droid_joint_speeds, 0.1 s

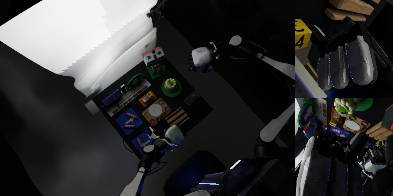R joints -14 -39 81 -99 56 28, 407 -290 161, -43 44 -79, -71 -70 0, 25, tips 40 96 67, 43 46 72, 23 74 5, 38 72 -9, 49 71 -26. L joints 42 -62 50 81 -30 33, 261 45 16, -32 2 -95, -6 -100 1, 36, tips 33 -104 75, 34 -41 77, 17 -76 7, 31 -76 -4, 42 -79 -24. Camera 215 248 1392, 21 -19 -96, -68 -74 0

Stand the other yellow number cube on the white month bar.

[0.00, 0.00, 0.00, 0.00, 0.00, 0.00, 0.70, 0.000, 0.000, 0.000, 0.000, 0.000, 0.000, 0.000, 0.000, 0.000, 0.000, 0.000, 0.000, 0.000, 0.000, 0.000, -0.01, 0.01, 0.01, 0.00, -0.03, 0.01, 0.87, 0.004, 0.035, -0.009, 0.001, -0.030, -0.010, 0.000, 0.000, 0.000, 0.000, 0.000, 0.000, 0.000, 0.000, 0.000]
